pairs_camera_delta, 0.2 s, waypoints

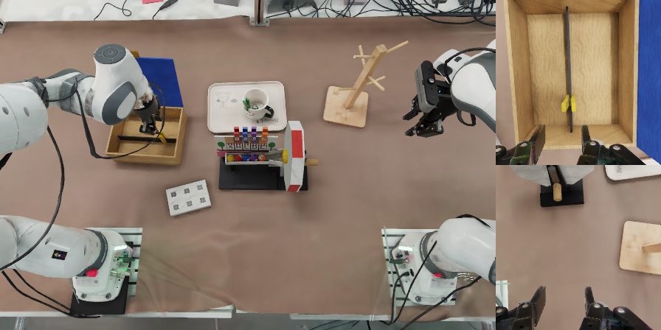R 447 -112 816, -21 36 91, 8 -92 39, 45. L -304 -135 992, 1 34 94, 9 -94 34, 41. Camera 1046, -1 -32 -95

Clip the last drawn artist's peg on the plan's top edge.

R: grip=-1 | L: position x=-10 y=+4 z=+19 rotation rx=+0.8 ry=+0.3 rz=-0.9 grip=+1
